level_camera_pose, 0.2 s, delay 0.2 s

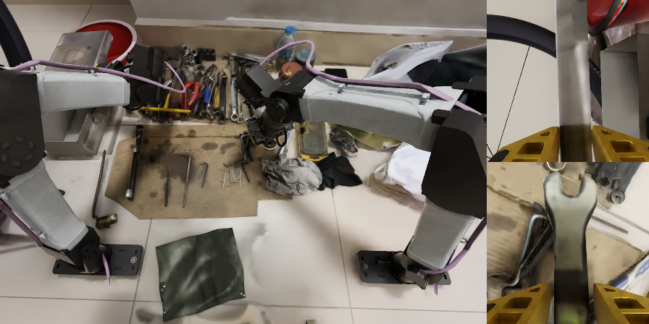R 48 524 358, -12 93 35, 90 -5 43, 29. L -390 433 473, -91 10 39, 10 99 -2, 23. Camera 617, -1 89 46, 100 1 0
R512631340488593535590495543029 L403608368409510539510599498023

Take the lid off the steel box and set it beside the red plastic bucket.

R514619349481588544592500540000 L404604381407507535508600501000
